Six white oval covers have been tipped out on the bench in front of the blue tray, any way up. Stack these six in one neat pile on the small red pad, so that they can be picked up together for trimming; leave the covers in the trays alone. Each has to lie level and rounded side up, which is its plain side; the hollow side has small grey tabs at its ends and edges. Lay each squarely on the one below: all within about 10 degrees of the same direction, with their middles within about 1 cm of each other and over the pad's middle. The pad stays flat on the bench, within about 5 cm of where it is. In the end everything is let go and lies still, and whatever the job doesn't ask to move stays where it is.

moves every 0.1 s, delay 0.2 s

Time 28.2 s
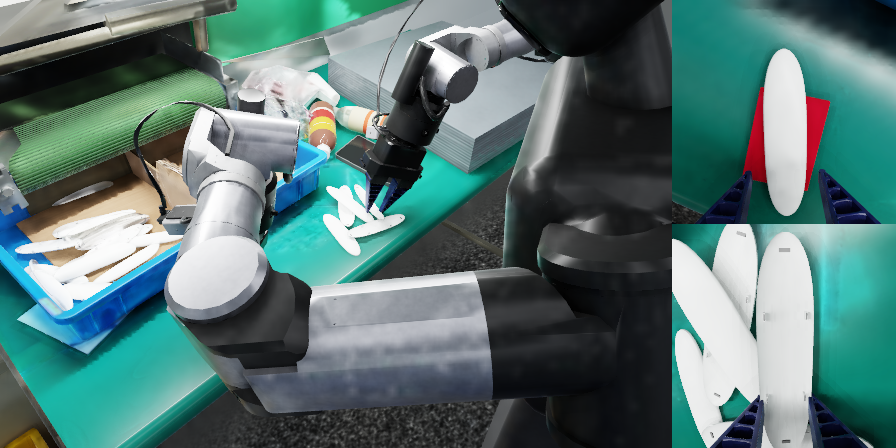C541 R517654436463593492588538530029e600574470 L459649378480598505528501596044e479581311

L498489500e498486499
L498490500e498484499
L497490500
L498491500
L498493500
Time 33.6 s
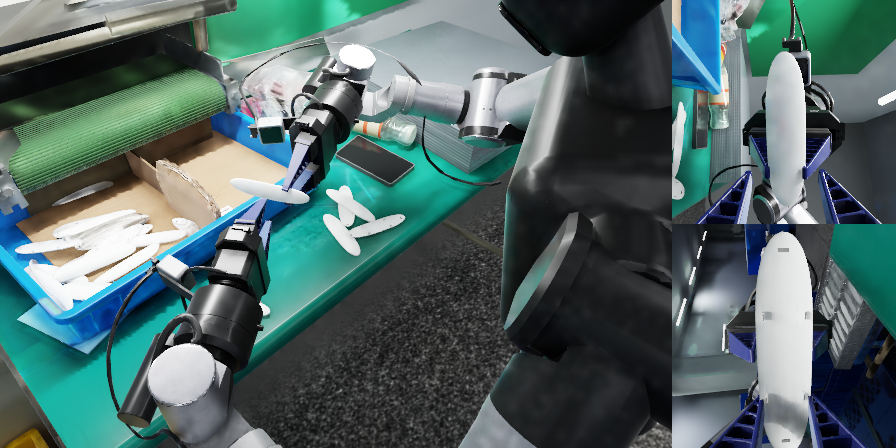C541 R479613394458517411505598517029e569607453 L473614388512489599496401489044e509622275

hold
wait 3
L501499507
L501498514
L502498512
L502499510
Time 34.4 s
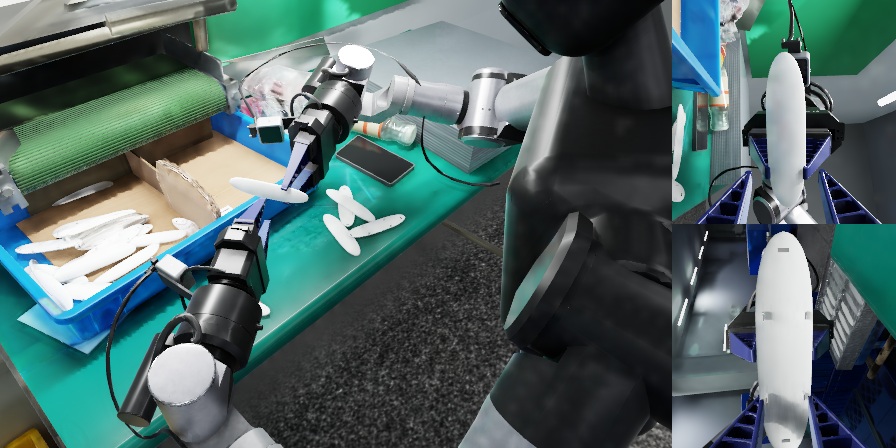C541 R479613394458516411505599516029e568607453 L472614389512489599497401489044e509622276

L501500511
L502499509
L501499507
L501499508
L502499509
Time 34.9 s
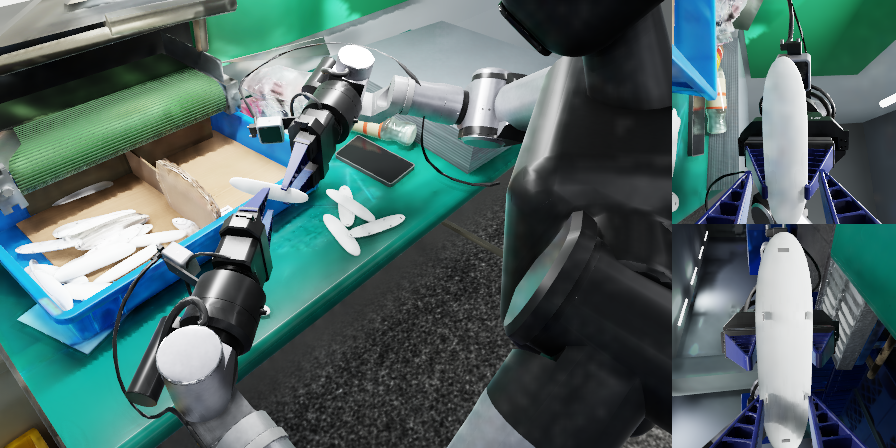C541 R479613394458516411505599516029e568607453 L473613394512488599497401489044e508623279

L501499508
L501499508
L501499506
L501500503500500499474
L501500502500500500474
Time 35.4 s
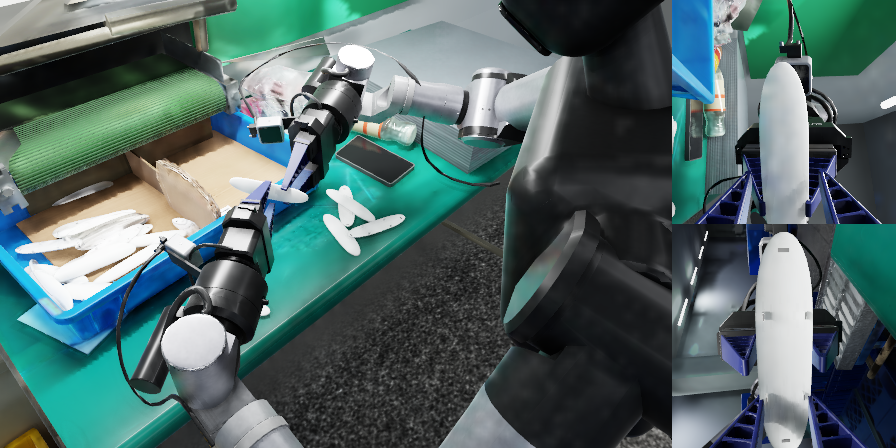C541 R479613394458516411505599516029e568607453 L473612397512488599497401489044e507623281

L501500501500500500485
L501500501500500500490
L501500501500500500490
L501500501500500500490
hold
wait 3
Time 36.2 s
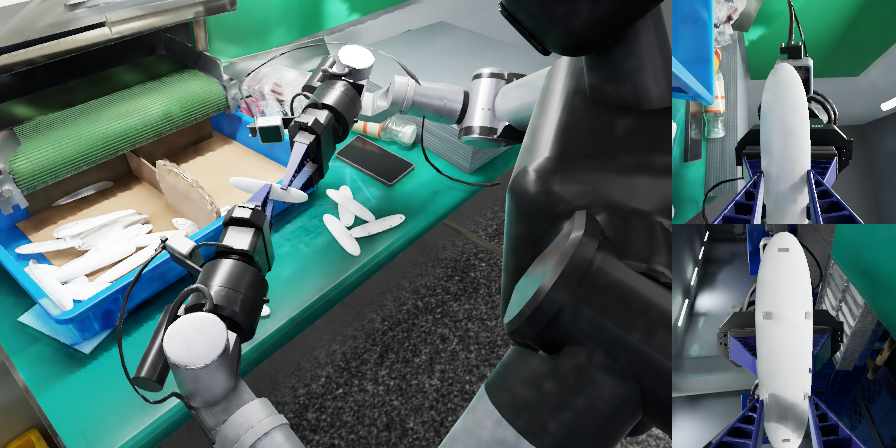C541 R479613394458516411505599516029e568607453 L473612398512488599496401489029e507623281

L501500500500500500514
L501500500500500500510
L500500500500500500506
hold
hold
hold
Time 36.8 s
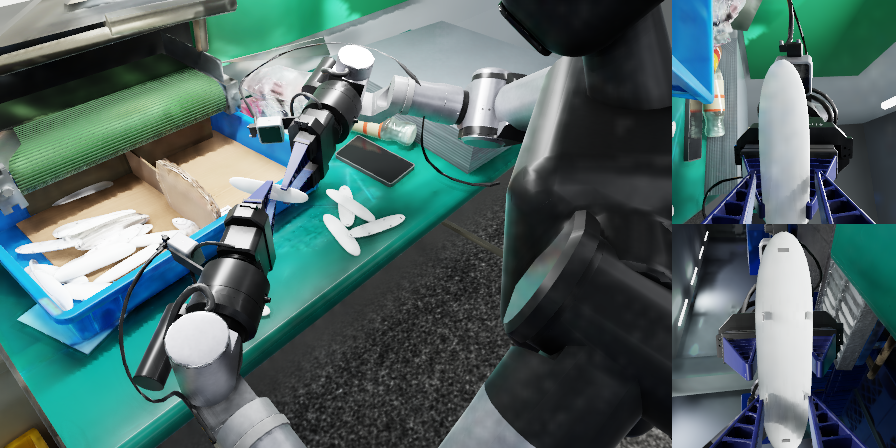C541 R479613394458516411505599516029e568607453 L474612398512488599497401489039e507623281

L500500502
L501500503
L501500502500500500479
L500499501501500500479
L500499501500500500488
L500499501500500500490
L500499501500500500490
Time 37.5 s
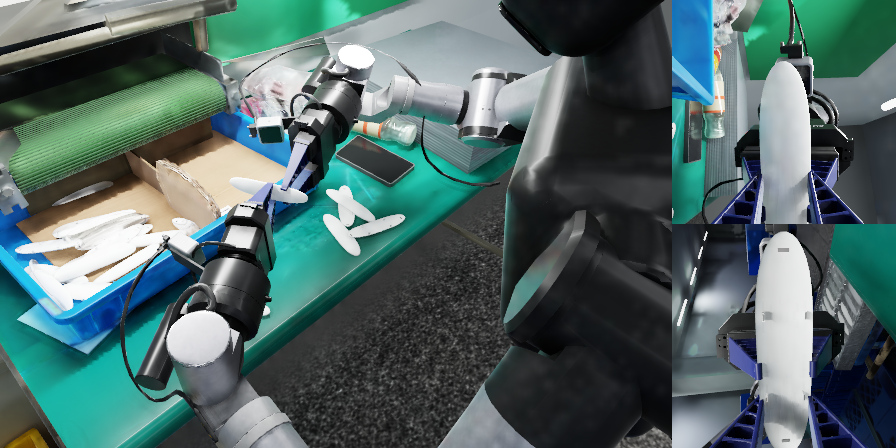C541 R479613394458517411505599516029e568607453 L474613399512488599496401489029e507623282

L500499501500500500490
L501499501
L500500500
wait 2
R501500499500500500516
R501500499500500500516
R500500500500500500511
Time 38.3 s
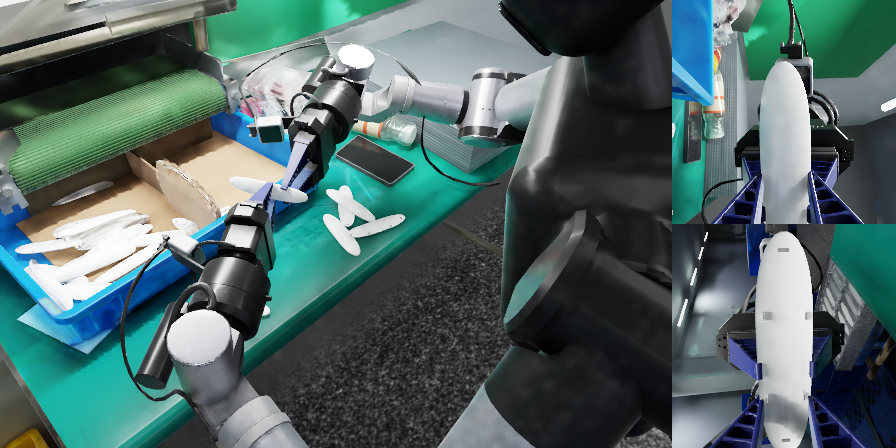C541 R479613394458517411505599516029e568607453 L474612399511488599496401489029e507623282

R499501501
hold
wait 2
R506499514504499501500 L496507492495500502490
R513497527507497501500 L492514485489500504490
R519501529512495502500 L490518484484500505490
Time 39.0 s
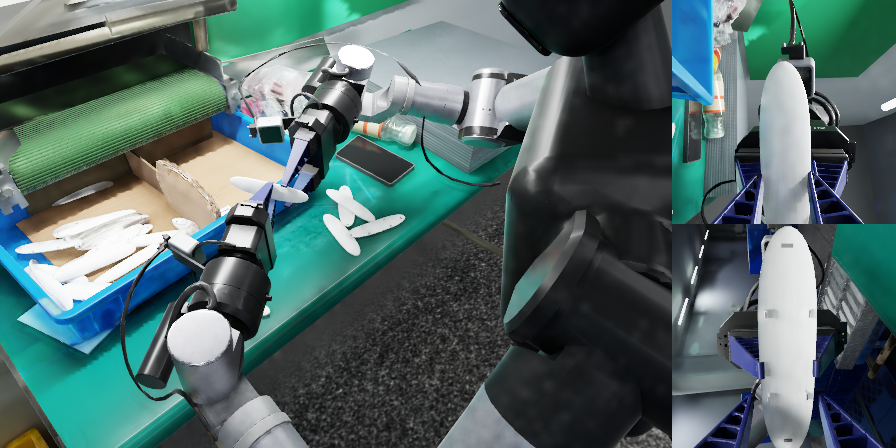C541 R480613394459517410504598517043e569607454 L473613398512490599496401490029e507622281

R523508524515494504500 L491519487482500506490
R526513520516493504500 L491520488482500507490
R527515517516493503500 L491520489482500507490
R528516517517493503500 L490521489481500506490
R528516517517493504500 L490520488481500506490
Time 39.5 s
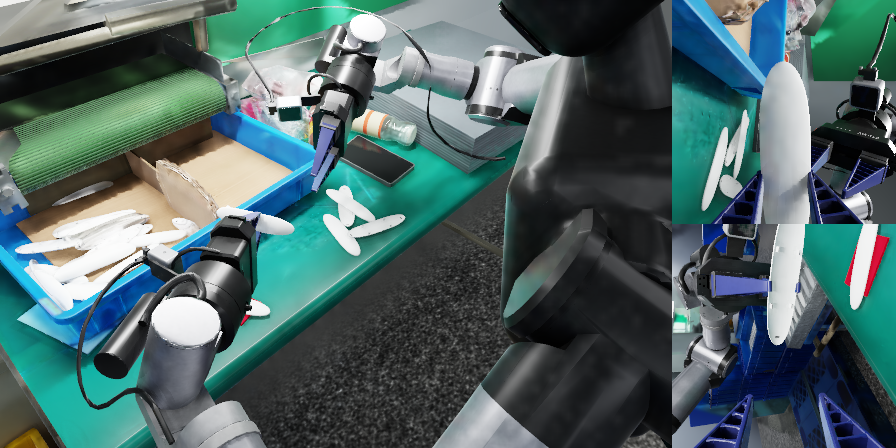C541 R490617407466536413497592540043e573599460 L468623391510520597506402520029e499611272

R528516517517493504500 L490520488482501507490
R529516516516492503500 L491520488482501507490
R529515517516492503500e518492506 L491519489481500506490
R528516517517493504500 L492517489481500506490
R527515516517493504500 L494515491482501507490
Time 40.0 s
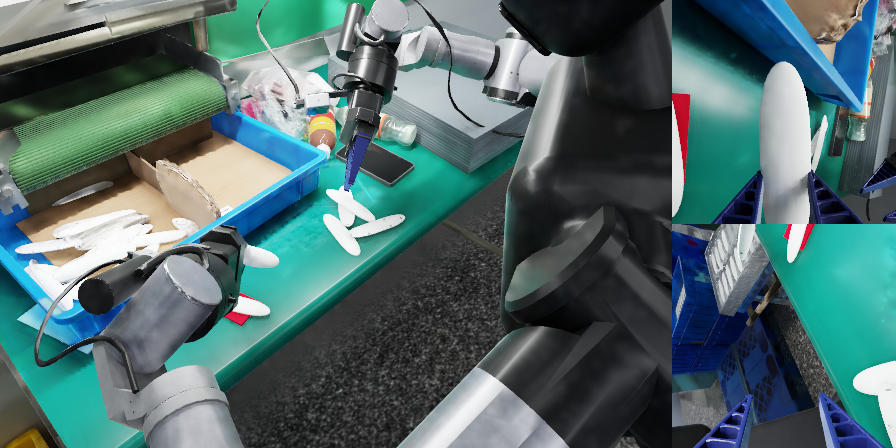C541 R505625416474559424485575564043e582593465 L462634384506553585516416551029e491597270

R527515516516493503500 L495514492482501507490
R525514515516493503500 L496513494481500506490
R522514514517493504500 L496513495481500506490
R518512511517492504500 L499512498482501506490e489494527
R516511508516493503500 L499511499483500506490e491496529
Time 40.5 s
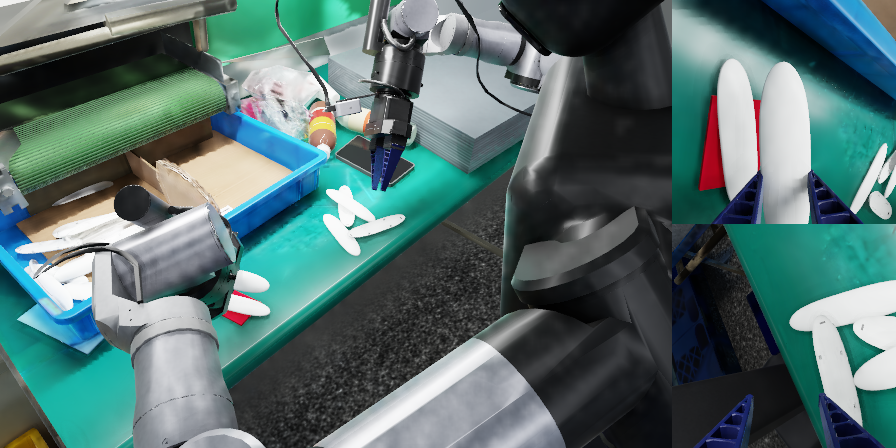C541 R518634425477579442473552581043e593587468 L458642380498579562523440577029e484587277

R509506504509495502500 L500505501490500504490
R507507503509495502500 L500505500489500504490
R506509505512495503500 L499508498486500504490
R507507502510495502500 L501505501489501503490
R504506500509496501500 L499505499490500504490
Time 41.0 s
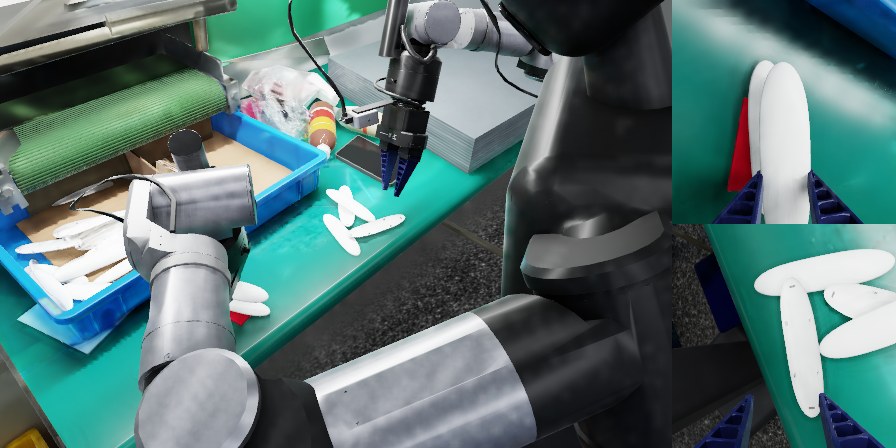C541 R523638429478589460462530587043e597583468 L458647378491592539527464589029e480584289

R502507500510496502500 L499505499489500504490
R501506499510495502500 L500505500488500504490
R501504499506496501500 L499503500492499503490
R501504499508495502500 L500503500491500503490
R501506501512495503500 L499504498487500504490
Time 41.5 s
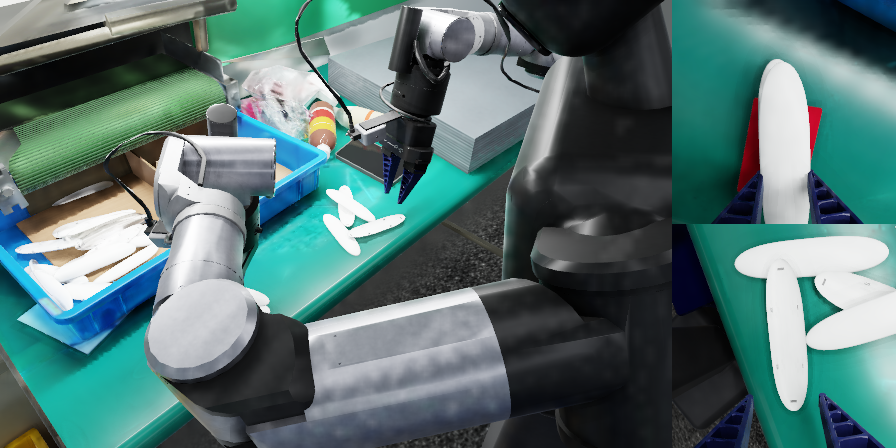C541 R525642430477594474455514588043e597582469 L458649378485597521529484594029e478581301

R501505498510495502500 L500503501489500504490
R501502498505497500500 L499502500495499502490
hold
hold
hold
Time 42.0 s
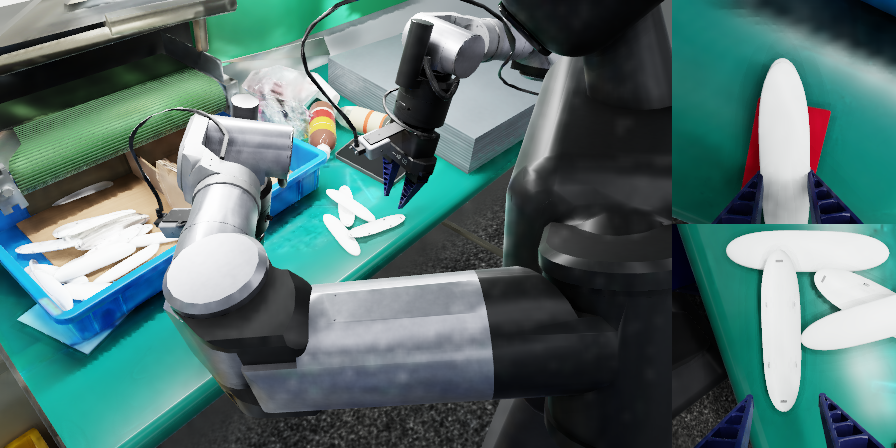C541 R525644430476596485450501587043e594582469 L458651378480598507529499596029e479580310

hold
R490503493 L500502500
R481506487500499501500 L500503500
R477508485 L500504500
R478509486501500501500 L500505500
R483512489 L500504500
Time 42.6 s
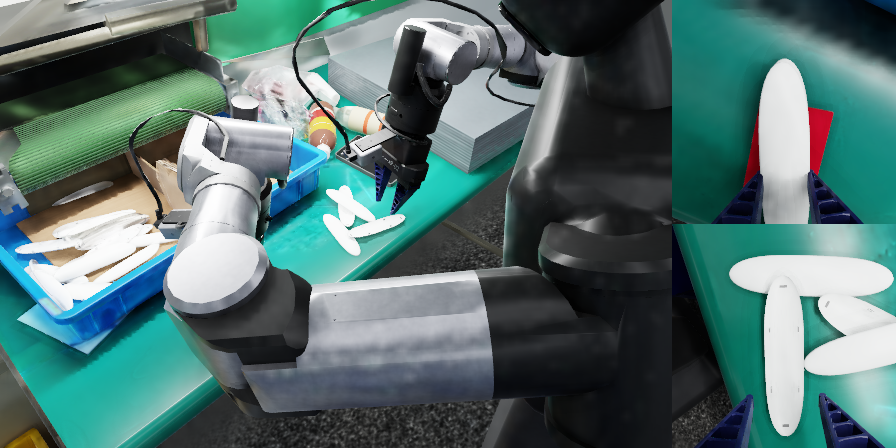C541 R520646427475596486449500586043e588586468 L458651378480598506529500596029e479580311

R488515492e486505496 L501503500
R492517496e492503498 L500503500
R494517497 L500503500
R497513498 L501503500
R499510499 L501503501
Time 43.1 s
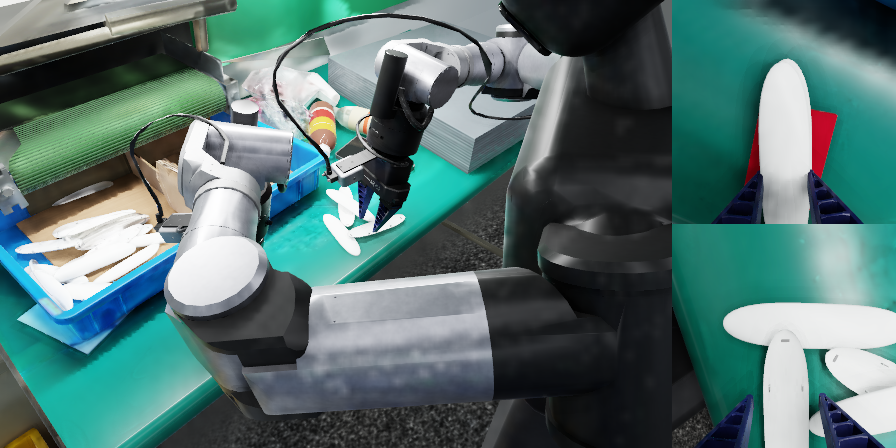C541 R513652422474596487449498586043e580591465 L458653378480598506529500596029e479581311

R499505500500500500475 L501502501499501500516e500496502
R500502500500500500475 L501502501499501500516
R500501500500500500485 L499500500500500500511
R500501500500500500489
R500501500500500500489
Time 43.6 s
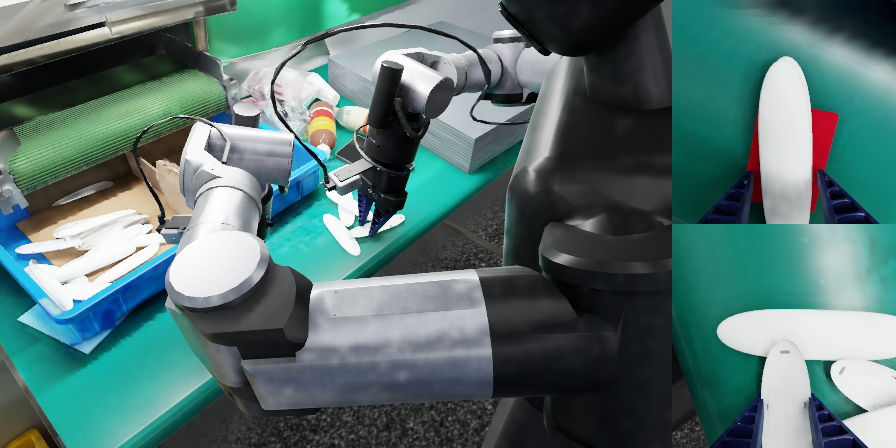C541 R512655422475596487449498586029e579593465 L458654378480598505529501596043e479580311

R500500500500500500489
hold
R500493500 L500491500
R500485500 L500481500
R499467501 L499466501
R499455501 L500458501
R497469501 L499472502
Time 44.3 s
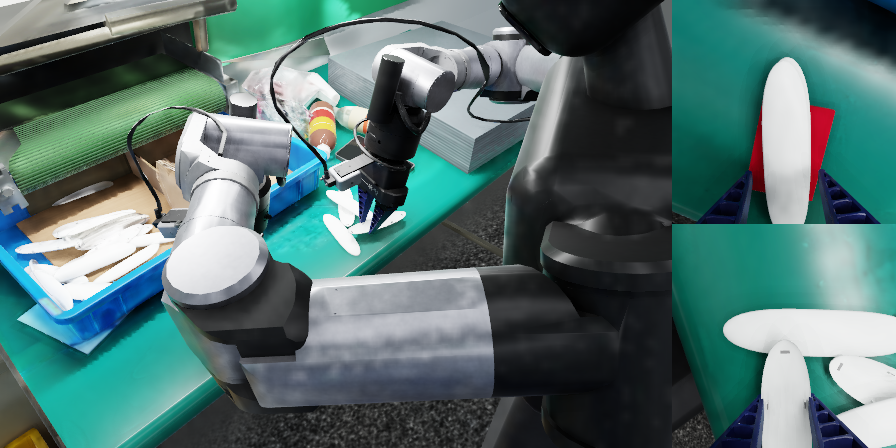C541 R512651421475596486449499586029e579591465 L458649377481598506529500596044e478578311

R497490501e498489502 L499491502
Re500493502
hold
hold
hold
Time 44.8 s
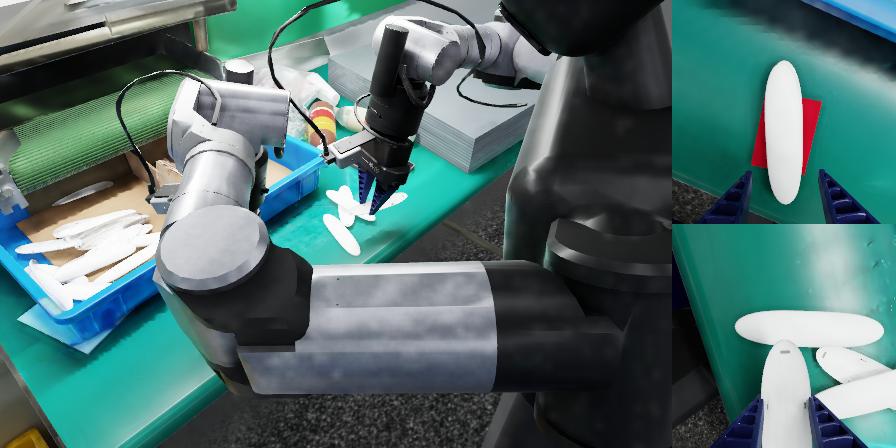C541 R512642422475596487449498586029e577585466 L458640378480598506529500596044e478573311

R492489496492504499490 L503496501507500498500
R485479492485507498490 L506492503515501496500
R478474493484508498490 L506490504519500494500
R479475492484508498490 L507491505519501494500
R478476491483508498490e492495499 L506490504518500494500
R477478491483508498490e491497498 L507490503518500494500
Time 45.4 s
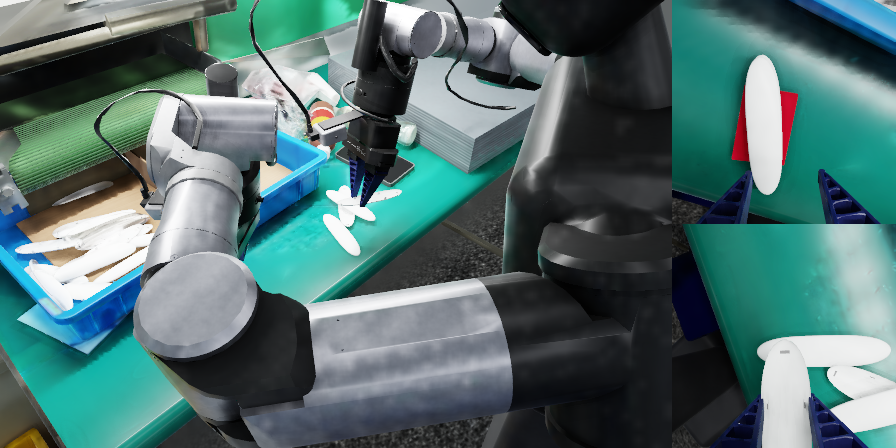C541 R507634418476592470457517588029e574584466 L460637379486595526529478593044e478575299

R475481491484509498490 L506490503519500494500
R474482489483509498490 L506491503518500494500
R473484488483508498490 L506490503518500494500
R473486488483508498490 L506490503518500494500
R472488487483508498490 L505490502518500494500
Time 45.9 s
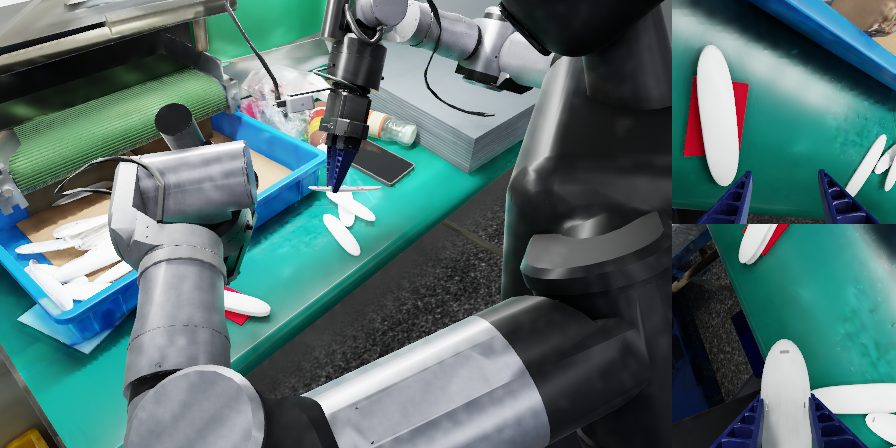C541 R495624412474581447471546584029e568585464 L463632382497582557525446580044e481581281

R471489488483508498490 L506490503518500494500
R473490488483508498490 L505490503518499494500
R474491489484509498490 L505490502518499494500
R477493491483509498490 L504490502518500494500e518529488
R480495492483508498490 L505490503518500493500e519533493
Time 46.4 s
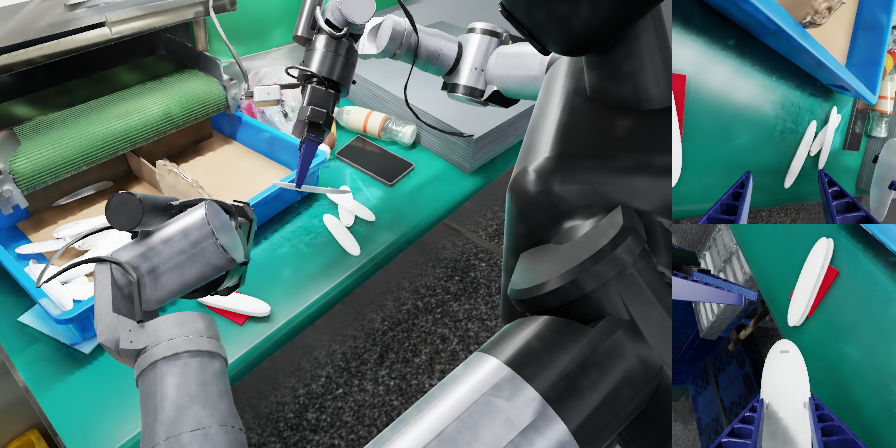C541 R481618405468562429484570569029e562591459 L466626384505559580519420557044e488590269

R483496493483508497490 L503490502518499493500
R485495493483508497490 L503490502518499494500
R486496495483508497490 L503490502518499493500
R488497496484508498490 L503491502518499493500
R493499498490505499490 L501495501511499496500
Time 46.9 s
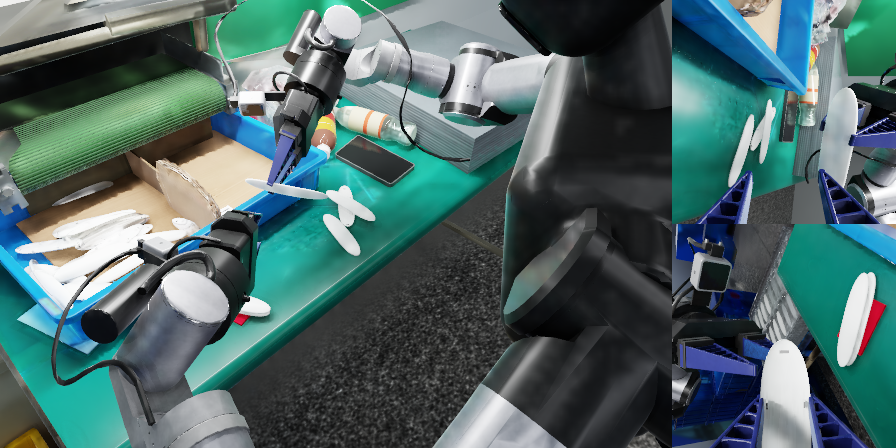C541 R472614401459540418495589546029e560598455 L470620386511529595510404528044e497604267

R495500499491504498490 L501496500509499496500
R494497498489505498490 L502492501511500496500
R494500498489505498490 L502495501511500495500
R495499499490505499490 L501493501511499496500
R495499499490505499490 L502494501511499496500
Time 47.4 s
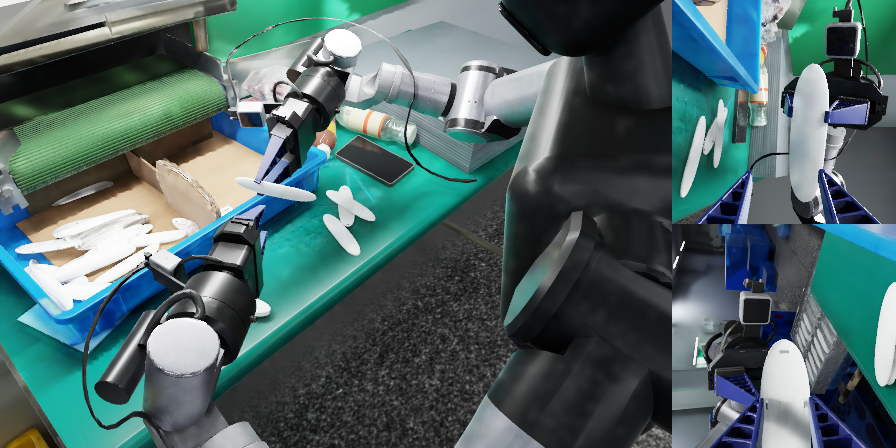C541 R468613399452524416501596527029e562604452 L472617387512506599502400506044e505616270

R496499499490505498490 L502494501511500496500
R497499498493503499490 L500496500508500497500
R499500499497501500490e501507494 L499499499503499499500
hold
hold
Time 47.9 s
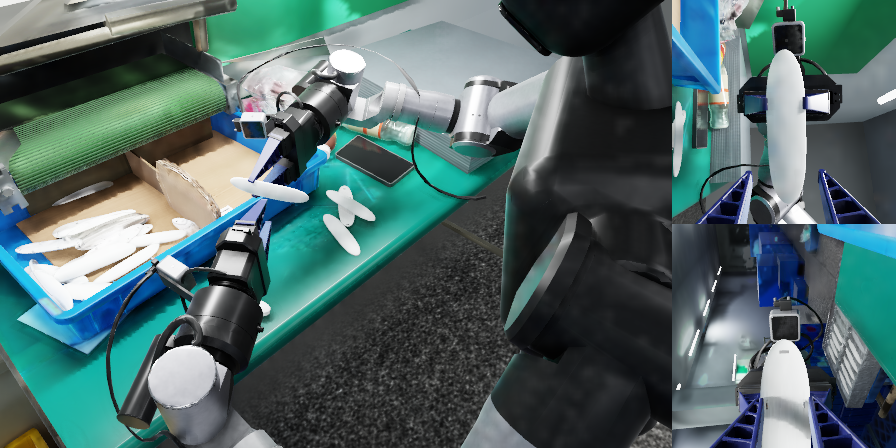C541 R466612398446512416505599512029e564610449 L473614388512488599496401489044e510623276

hold
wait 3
L500498507500500499500
L500496513
L503495516
L503496515501501499500
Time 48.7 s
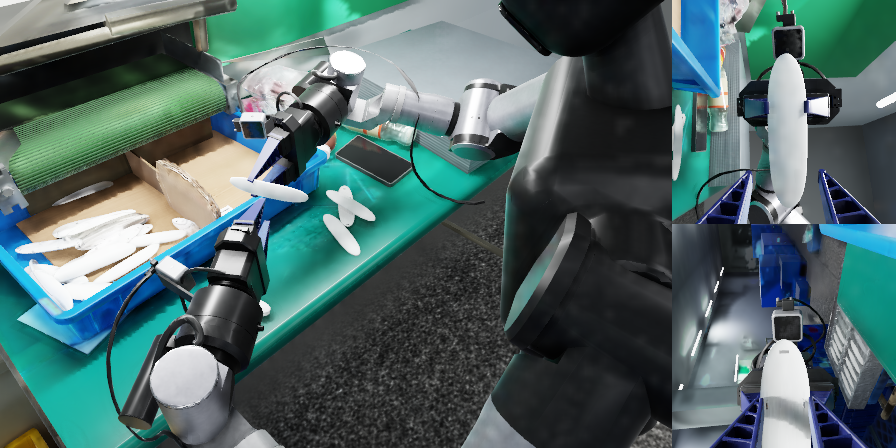C541 R466612398446512417504599511029e564610448 L472613389511488599496401489044e510623276

L503498509
L501499507
L501499508
L502499508
L502500507
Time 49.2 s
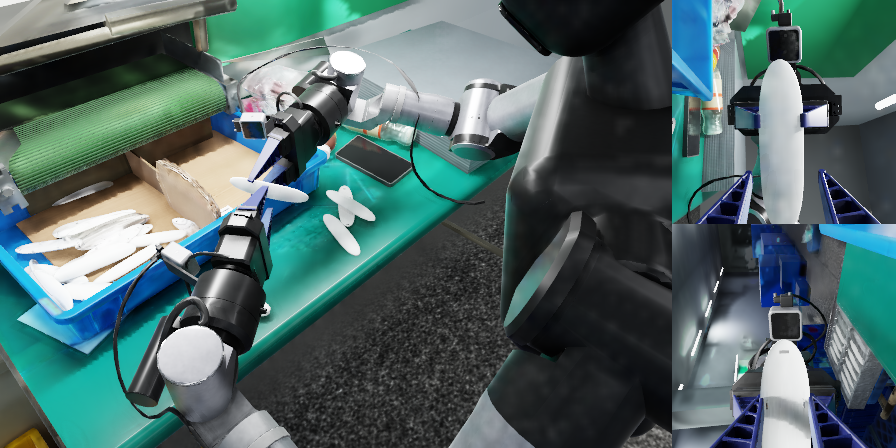C541 R466613398446512417505599511029e564610448 L473612394511487599495401488044e509624279

L501499507
L501499506
L502500506
L502500507
L502500505500501500474
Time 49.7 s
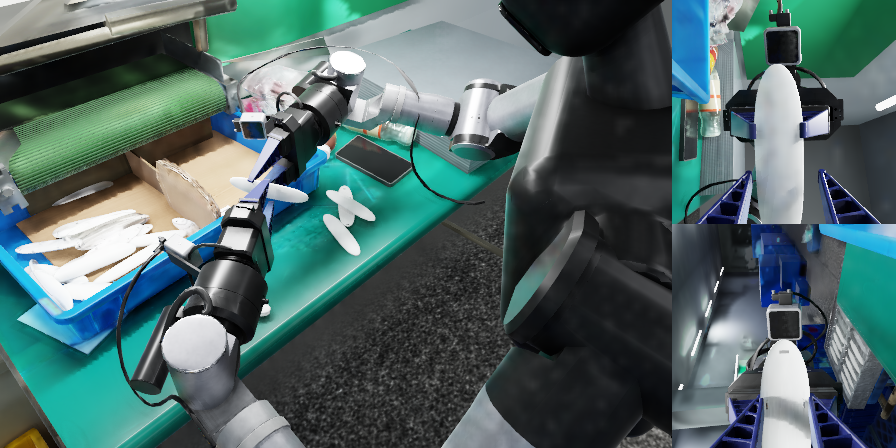C541 R466613398446512417505599511029e564610448 L473611397512487599495401488044e508624281

L501500503500501500474
L501500501500500499485
L501498501500500500490
L501498501500500500490
L501499501500501500490
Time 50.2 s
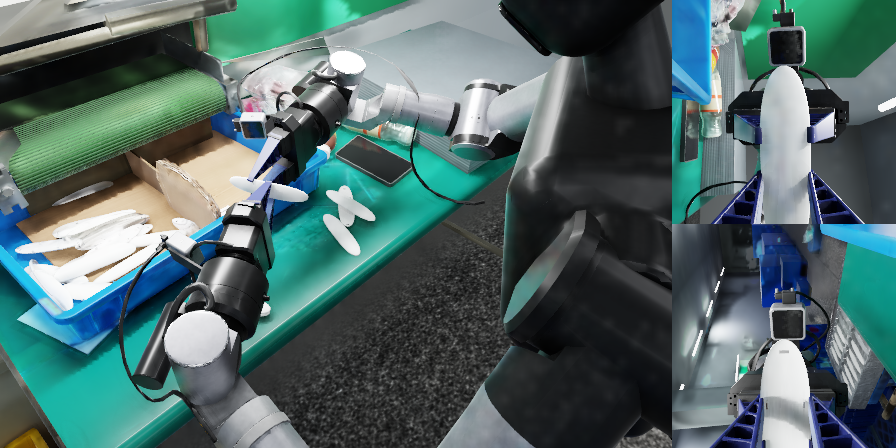C541 R466612398446512417505599511029e564610448 L473612398512488599495401488030e508624282

hold
hold
hold
hold
R500500500500500500515
R500500500500500500515
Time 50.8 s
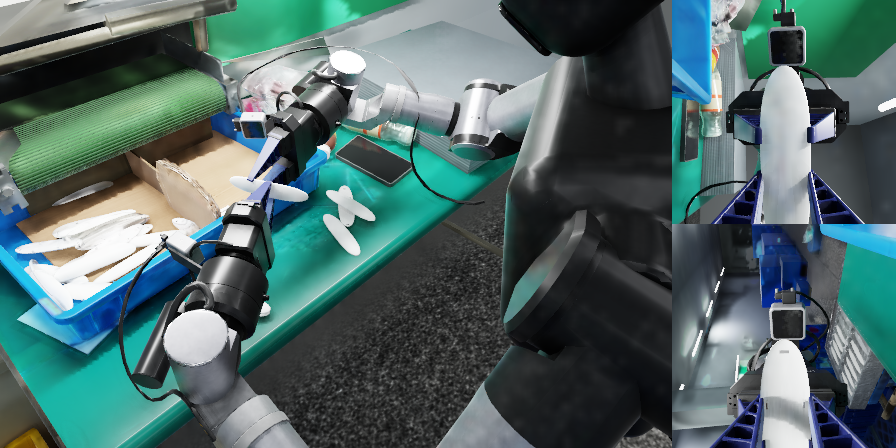C541 R466612398446512417505599511029e564610448 L473612398512488599495401489030e507624282

R500500500500500500511
L500502500
hold
hold
hold
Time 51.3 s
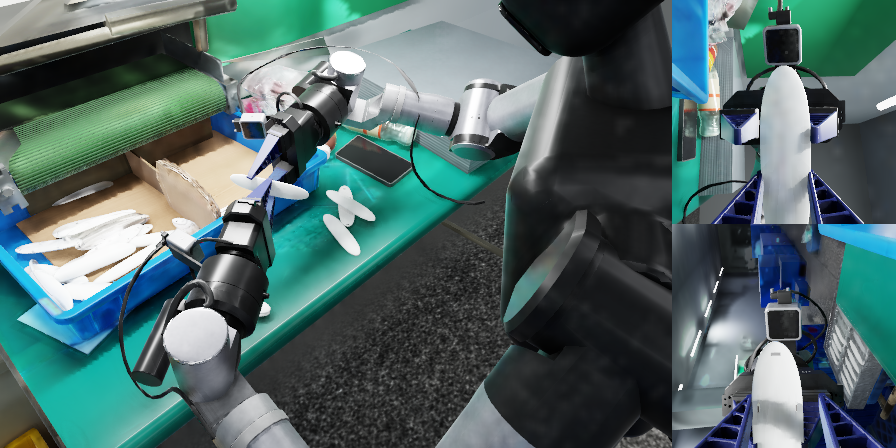C541 R466613398446512417505599511043e565610449 L474611399512488598495401488030e507623282

R508498512503501498500 L495508492494499501490
R515497524506502497500 L491514484489499503490
R521502526511504495500 L489517483484499506490
R524509522514505493500 L490519487482500507490
R525512519516505493500 L489517489482500507490
R525514518516505493500 L488519489482500507490
R526515517516505492500 L489518488482500507490
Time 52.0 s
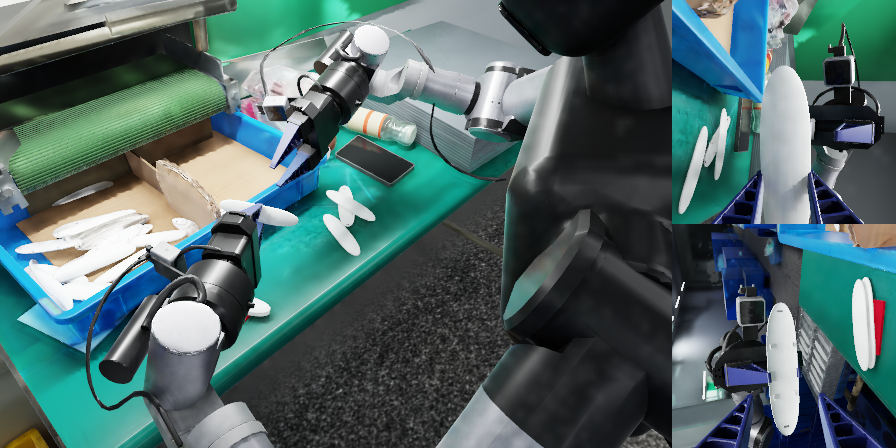C541 R475615409443531424516595527043e574605457 L469620392511513598502401513029e501614274

R526516517516505492500 L489518488481500507490
R526515516516504493500e522484510 L489517488481501507490
R526515516515504492500e520484508 L490517489482501507490
R526514517515504492500 L490516490482500507490
R526515518516505493500 L491515490481500506490
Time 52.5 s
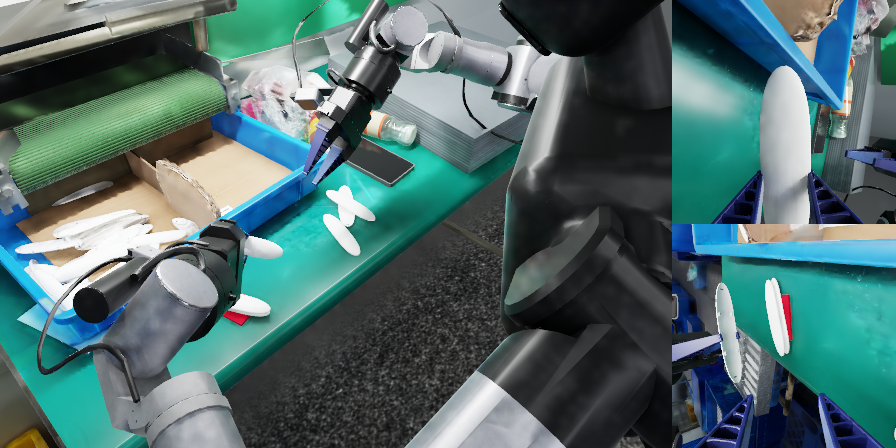C541 R488623419443559442533580550043e588595465 L463630386507547588513412546029e492599270

R526515517516505492500 L493513492481500507490
R525514516515504492500 L493513493482501507490
R523513515516504492500 L496511495482501507490e488488520
R521513513516504492500 L495511496482500506490
R517511509516504492500 L499509499482501506490
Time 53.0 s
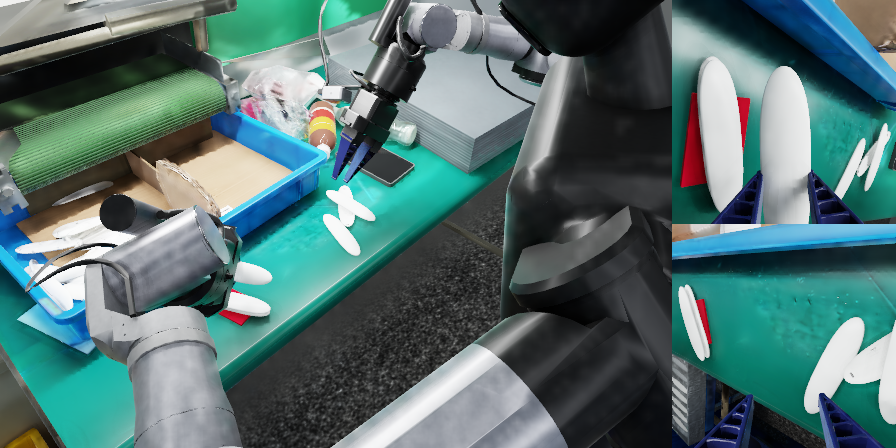C541 R501631429449580468549558565043e595584468 L459639380500575567521435573029e485589275

R513510508515504493500 L498509499482500506490
R507505503509501496500 L499504501490500504490
R506505502509502495500 L499504500490500504490
R505507504511504494500 L498506498486500505490
R503505501509501496500 L500503502489501504490
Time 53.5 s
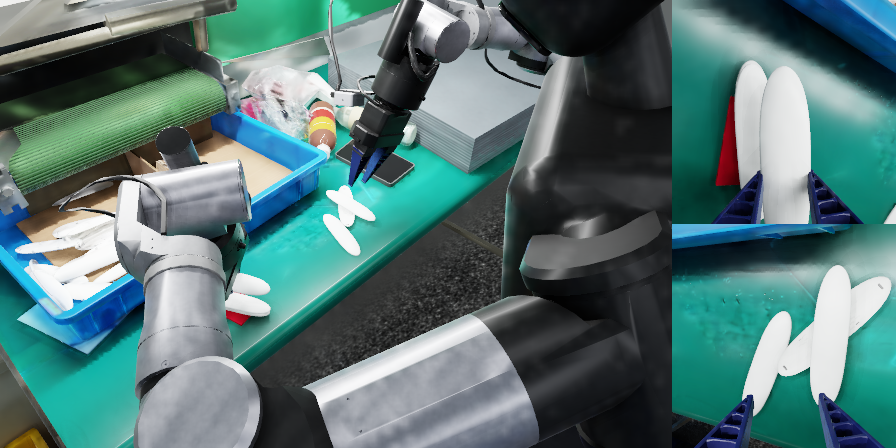C541 R508636435459591492561534572043e592579469 L458644379492590543525460588029e480584288

R502505500508501496500 L499503500490500504490
R501506500509503495500 L499504499488500504490
R500506498510503495500 L499503501488500504490
R499503498506501498500 L498501501493500503490
R499503498507501497500 L499502500491500503490
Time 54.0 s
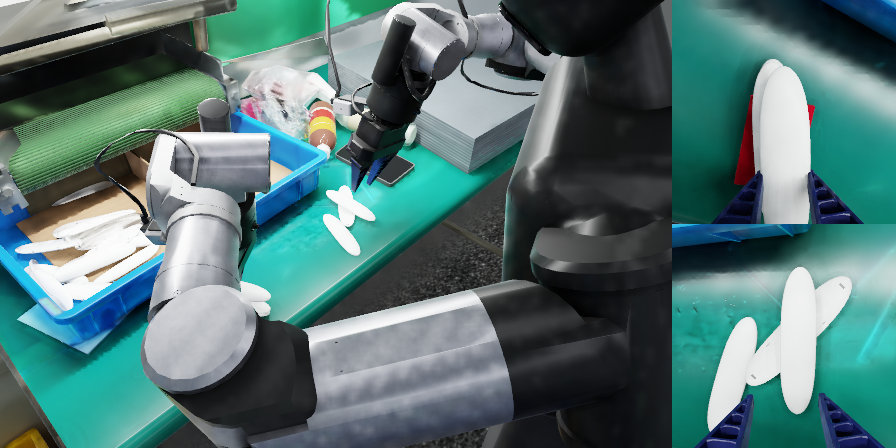C541 R510640436468594510568515572043e581581468 L458647378486596523528482594029e478581300

R500505501511503495500e469493493 L498504498487499504490
R499505499509502495500e472487494 L500502501489500504490
R499501501505501498500 L498500500495500502490
hold
hold
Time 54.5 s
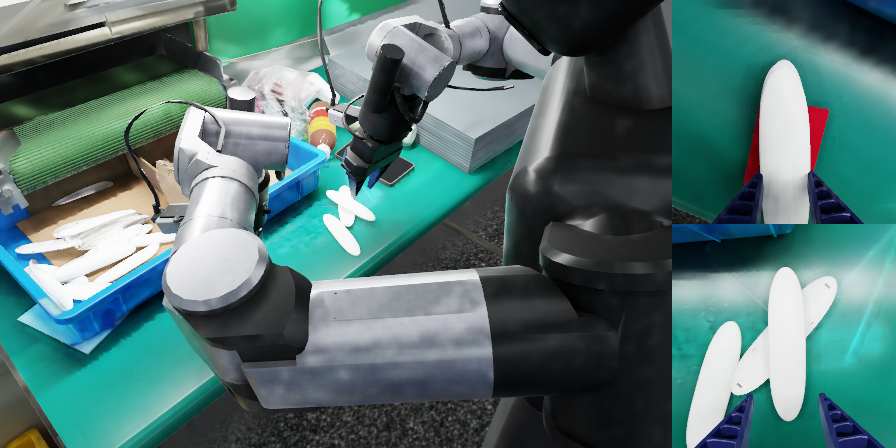C541 R510642436476594524571500571043e570580466 L458648378480598506528500596029e478579311

hold
hold
R504509495 L500501500
R509519491500499499500 L500503500
R510523492499499498495 L500505500
R506521496499500499495e502496502 L500505500
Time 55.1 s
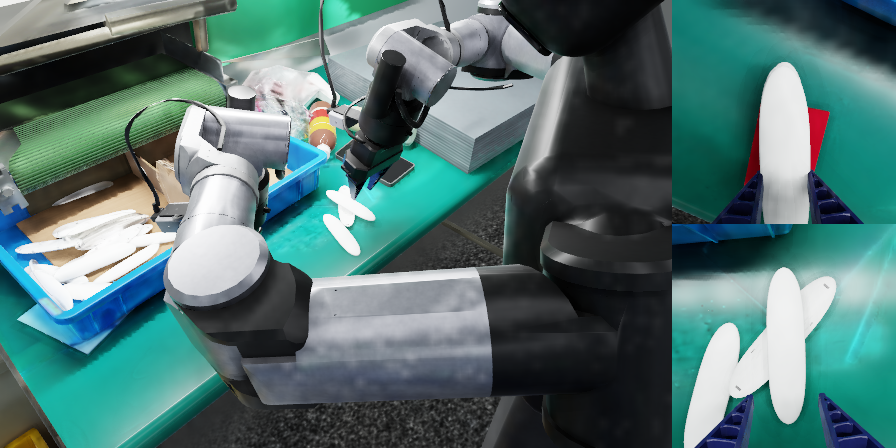C541 R511644435475594526571500570043e569580465 L457648378480598506528500596029e479579312

R502518499e501492502 L500505500
R499514503 L500504500
R498510503 L501504500e499496500
R499508502 L501503501e499495500
R499505501500500500479 L498501500500500501516
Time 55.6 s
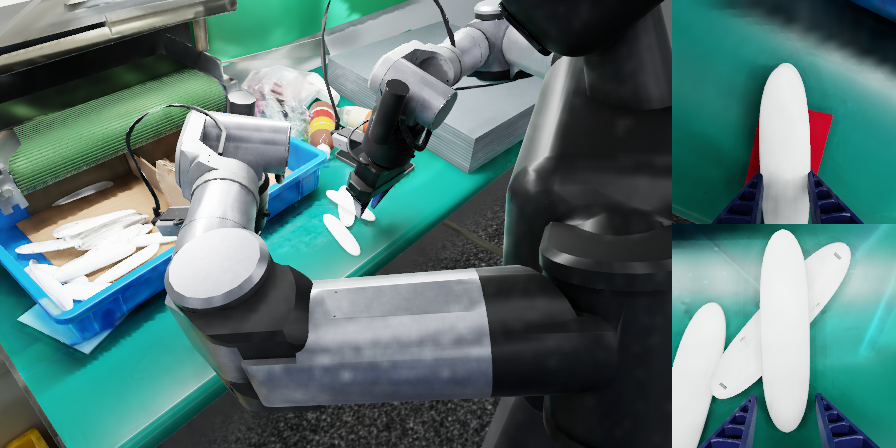C541 R512653434476594525571499571039e570581466 L457650378480598506528500596029e479580312

R500502501500500500479 L499500500500500501516
R500501500499500500488e500495501 L499500500500500500511
R500501500499500500491
R500501500500500499491
R500501500500500499491
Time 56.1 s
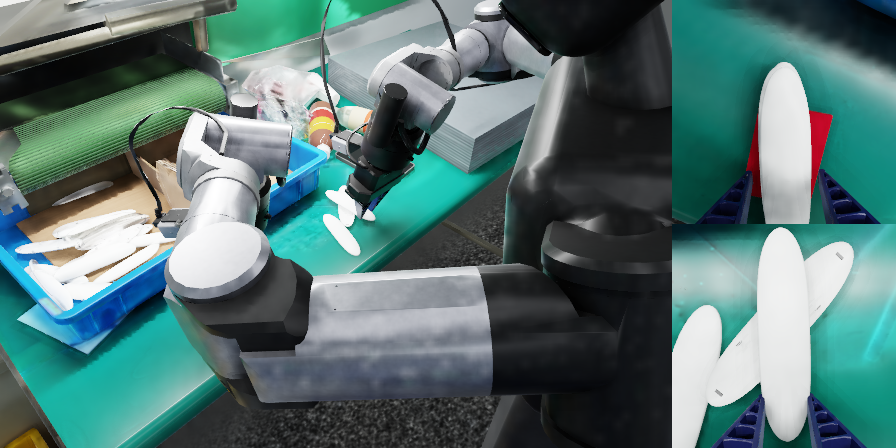C541 R512655434476594524571499571028e570581466 L457651378480598505528501596044e478578312

hold
L500490500
L500481500
L499485501
L500488500
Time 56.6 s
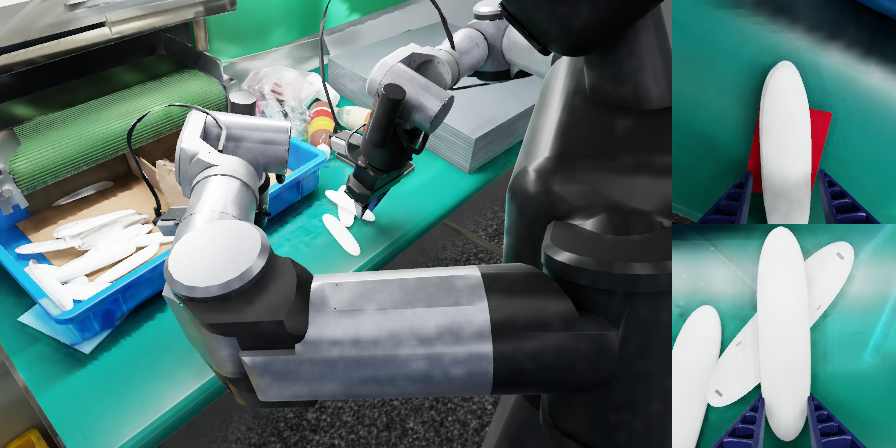C541 R512655434477594525571499571028e570581466 L457649378480598505528501596044e478578312

L501487499
Re499492501 L499485500
Re499491501 L500488500
L500491500e499488500
L500492500e499487500
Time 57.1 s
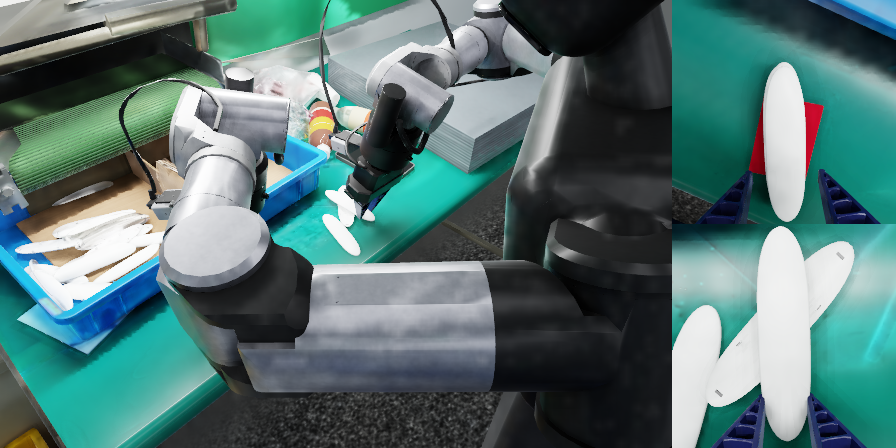C541 R512655434477594524571499571028e569579466 L457642378480598505528500596044e478574312

L498493499
L499493499
L499493499
L499495499
L499498500
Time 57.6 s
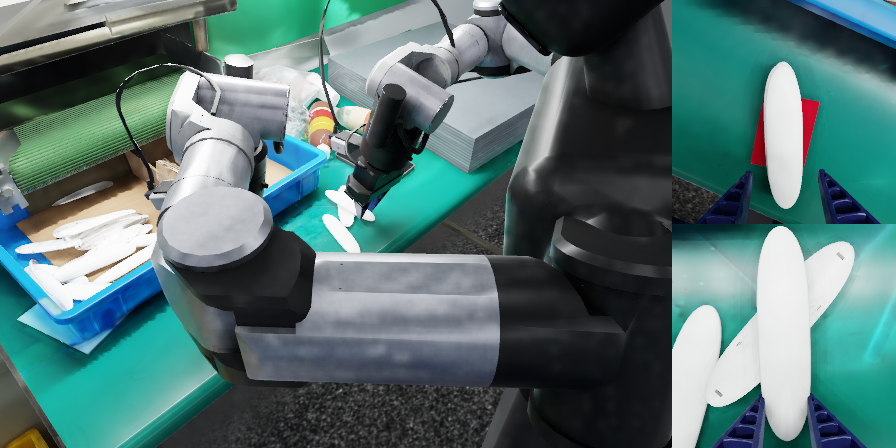C541 R512655434477594524570499571028e569579466 L457638378480598506528500596044e478570312

hold
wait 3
R501492500
R501485500
R498467501
R498455500
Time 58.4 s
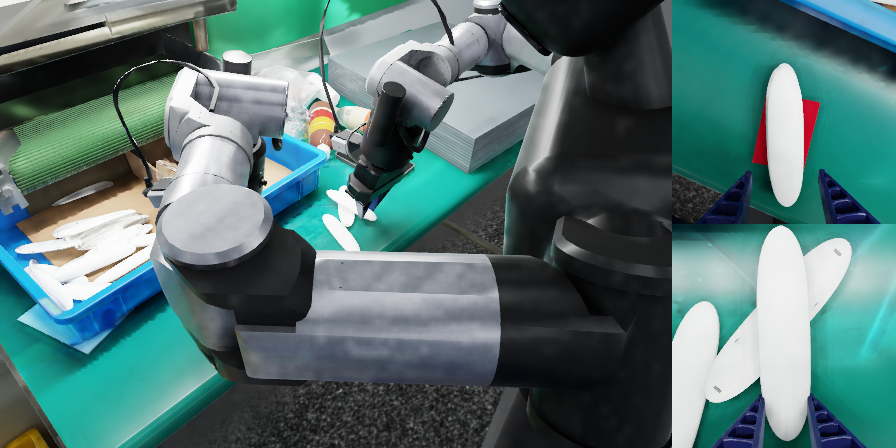C541 R513653434478595524571499571028e569577466 L457637378480598505528500596044e478569312

R495469501
R497489501
hold
hold
hold
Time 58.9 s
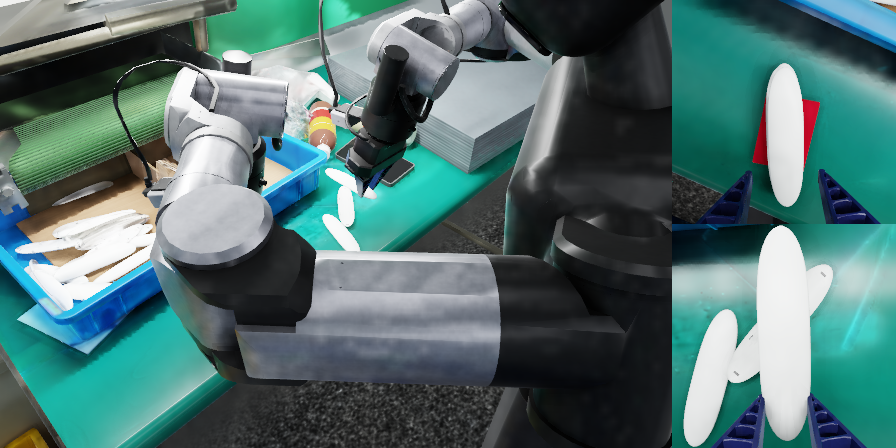C541 R512641434477594524571499571028e568571466 L457637378480598505528500596044e478569310

hold
R491498489500498501490 L499496495505500498500
R482498477500496500490 L497492491511501495500
R477498473500495500490 L495491488513501494500
R478498474500496500490e470494485 L497491489513501494500
R478498475500496500490e471490484 L497491489513500494500
R477497474501495500490 L496492488513500494500
R478499474500495500490 L496492488513501495500
